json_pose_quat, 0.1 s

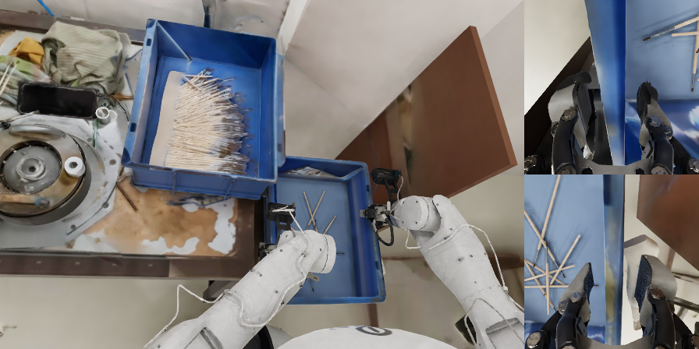R 443 -347 -93, 30 5 -95, 1 -100 -5, 47. L 313 -53 -97, 15 1 -99, -6 -100 -2, 46. Camera 132 208 850, 39 -22 -89, -1 -97 24
{"right": {"position": [0.443, -0.347, -0.093], "rotation": [0.024, -0.988, -0.003, -0.150], "gripper": 0.047}, "left": {"position": [0.313, -0.053, -0.097], "rotation": [0.007, -0.997, 0.032, -0.075], "gripper": 0.046}}

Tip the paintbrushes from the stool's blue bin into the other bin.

{"right": {"position": [0.444, -0.348, -0.102], "rotation": [0.023, -0.988, -0.003, -0.151], "gripper": 0.046}, "left": {"position": [0.315, -0.054, -0.106], "rotation": [0.007, -0.997, 0.030, -0.073]}}
